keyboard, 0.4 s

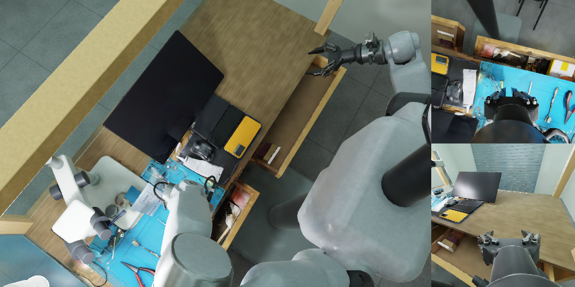R 355 975 618, -80 58 16, 21 1 98, 89. L -86 999 70, -2 100 0, -31 0 -95, 19. Camera 1059, 0 96 29, 100 0 0

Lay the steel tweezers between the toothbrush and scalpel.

L> d5 r14 w17 q3 z2
